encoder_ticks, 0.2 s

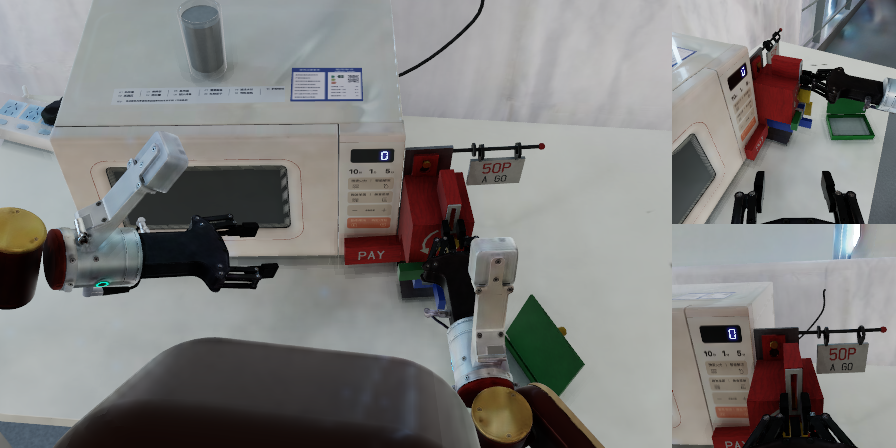R joints 11 26 -37 -102 27 2 -31, 570 -119 183, 99 14 0, 14 -99 -1, 11. L joints -61 69 69 -106 -65 17 -27, 487 111 227, 43 -80 -42, -88 -48 0, 56. Camera -46 -22 939, 63 5 -78, 8 -100 0
2174,2346,1622,882,2352,2068,1698,11,1359,2828,2830,842,1305,2238,1741,56

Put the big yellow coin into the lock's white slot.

2153,2359,1622,858,2349,2066,1689,11,1358,2838,2826,832,1290,2245,1767,51
